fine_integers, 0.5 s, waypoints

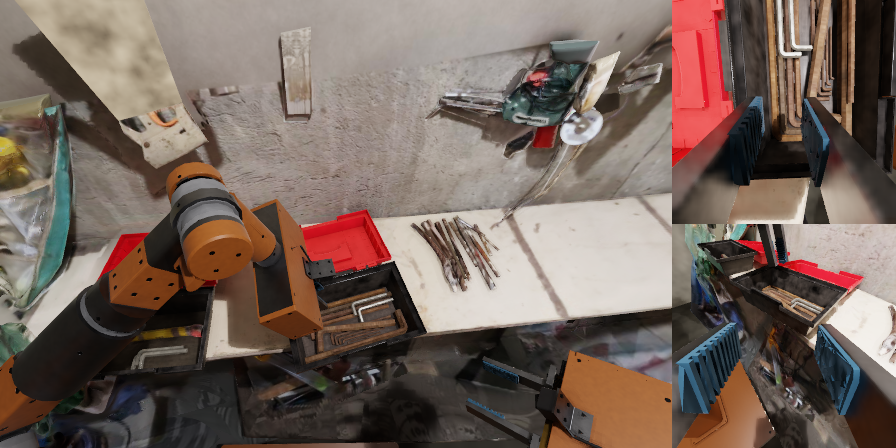R 318 -276 121, 51 74 -43, 82 -57 1, 50. L 456 -55 91, 7 -30 -95, -97 -23 0, 24. Camera 253 -85 566, 59 -1 -81, -1 -100 0
31761,-27628,12105,-20379,-10796,-12945,4952,45635,-5535,9108,22864,-18175,3639,2444

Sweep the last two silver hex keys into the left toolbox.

31760,-27616,12099,-20389,-10793,-12929,4958,47769,-15198,9264,23273,-17724,3726,2448
